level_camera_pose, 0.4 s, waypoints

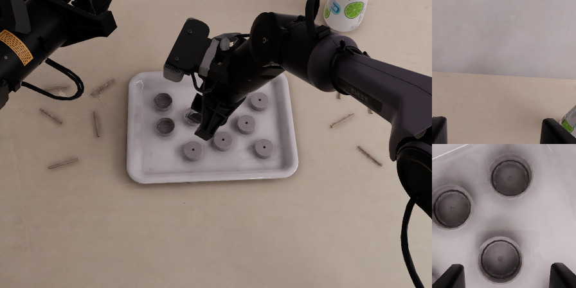R -5 641 367, -42 90 13, 34 2 94, 43. L -140 452 417, 45 22 87, 87 -33 -37, 51. Camera 696, 2 91 42, 100 -3 0
R499660342458590513534502594043 L465613354545522587587467463051

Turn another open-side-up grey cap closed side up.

R498663341458590512534503594044 L464611354544519587587467463052
